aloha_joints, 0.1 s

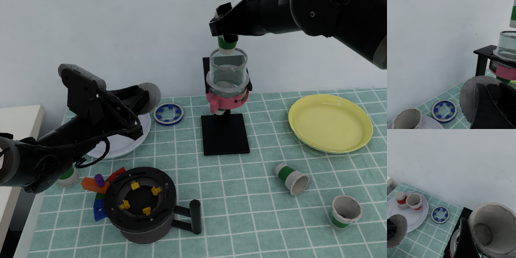R joints 30 121 -120 -5 37 5, 522 4 307, 73 43 -52, 51 -86 0, 51. L joints -3 111 -48 40 -57 -23, 468 172 196, 79 -61 -8, -61 -79 1, 19. Camera 17 49 586, 68 4 -73, 1 -100 -4
[-0.053, 1.942, -0.839, 0.707, -0.995, -0.404, 0.19, 0.521, 2.103, -2.088, -0.095, 0.649, 0.080, 0.51]

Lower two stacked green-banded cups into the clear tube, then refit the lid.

[-0.053, 1.942, -0.839, 0.707, -0.995, -0.404, 0.05, 0.519, 2.128, -2.033, -0.093, 0.630, 0.083, 0.41]
